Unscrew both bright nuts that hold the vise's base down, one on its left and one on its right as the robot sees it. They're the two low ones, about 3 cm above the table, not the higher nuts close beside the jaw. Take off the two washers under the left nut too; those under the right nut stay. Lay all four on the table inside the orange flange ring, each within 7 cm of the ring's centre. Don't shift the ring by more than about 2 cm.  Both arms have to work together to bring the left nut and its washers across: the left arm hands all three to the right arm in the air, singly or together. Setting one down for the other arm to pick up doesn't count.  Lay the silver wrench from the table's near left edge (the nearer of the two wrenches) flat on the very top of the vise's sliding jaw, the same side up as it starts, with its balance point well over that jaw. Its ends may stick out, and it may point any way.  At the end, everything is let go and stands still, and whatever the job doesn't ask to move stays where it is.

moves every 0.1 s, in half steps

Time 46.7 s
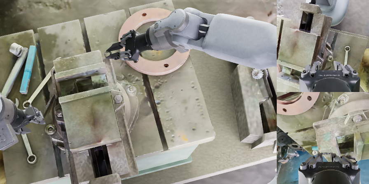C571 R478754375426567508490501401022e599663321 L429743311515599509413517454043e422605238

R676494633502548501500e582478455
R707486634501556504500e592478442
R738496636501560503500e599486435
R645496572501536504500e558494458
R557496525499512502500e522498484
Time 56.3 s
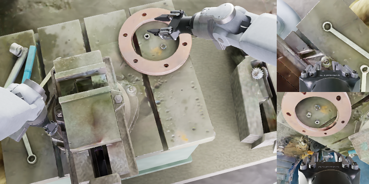C571 R509756398433565536453500412047e609656314 L426790320500600501415500553033e419634277

L502478501
L501482498
L501480498
L498484499
L498494499
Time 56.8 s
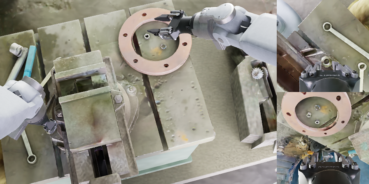C571 R509756398433565536453500412047e609656314 L426786320500600501415500553033e419630275

hold
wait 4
L498496499500498500500e499496496
L497488501502492501500e501490492
L496476501502482501500e503480484
L492466499503474499500e505474478
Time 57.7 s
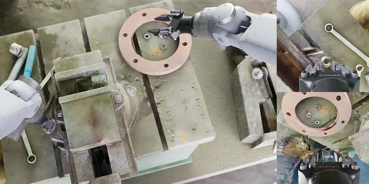C571 R509756398433565536453500412047e608656314 L426783320501600502410500544033e419628272

L489458501504468499500e507468473
L488452498504464499500e509464467
L492448493503460497500e510460463
L493444489503456497500e511460459
L496442486501456496500e512458456
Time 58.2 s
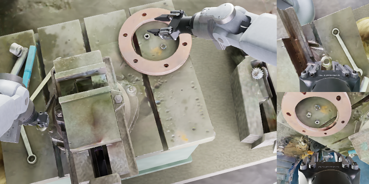C571 R509756398433565536453500412047e608656314 L424769318502600505400502508033e421618263

L501442484500456494500e513460454
L506442483501456492500e512462451
L511444480501458490500e512464451
L515450480499462489500e513468454
L515456480499466489500e512474458
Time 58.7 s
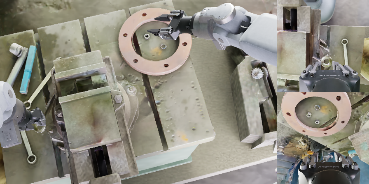C571 R509756398433565536453500412047e608656314 L427755314510599507406512469033e424609251

L516460484499470489500e510478461
L516468484499476491500e509482467
L512476489500484494500e507488477
L509486492499492496500e504492487
L503494497e502498494
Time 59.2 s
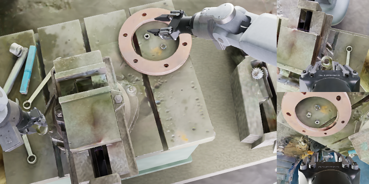C571 R509756398433565536453500412047e608656315 L430749311515598509413518455033e426606245

hold
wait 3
R475500486500492500500e492502504
R411498444501474498500e473508519
R333494385499450497500e447520535
R278488323497432501500e422532546
